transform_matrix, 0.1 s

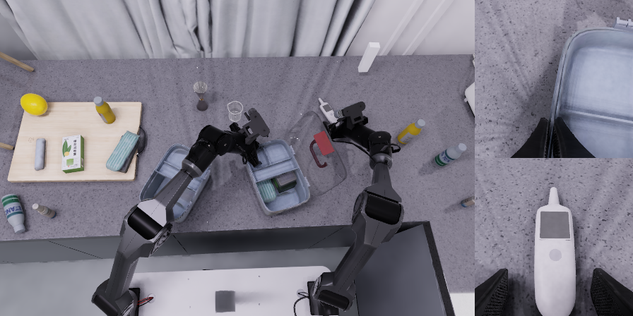R 539 -385 14, 69 32 -65, 41 -91 -1, 62. L 417 -108 89, 27 -53 -80, -89 -45 0, 5. Camera -1 0 1013, 38 -5 -92, -4 -100 4
right matrix: 0.591 0.411 0.694 0.539 0.260 -0.912 0.318 -0.385 0.763 -0.007 -0.646 0.014; gripper: 0.062
left matrix: 0.359 -0.893 0.271 0.417 -0.716 -0.449 -0.534 -0.108 0.599 -0.002 -0.801 0.089; gripper: 0.005

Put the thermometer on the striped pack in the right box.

right matrix: 0.591 0.410 0.695 0.539 0.260 -0.912 0.317 -0.385 0.764 -0.007 -0.646 0.014; gripper: 0.059
left gripper: 0.000
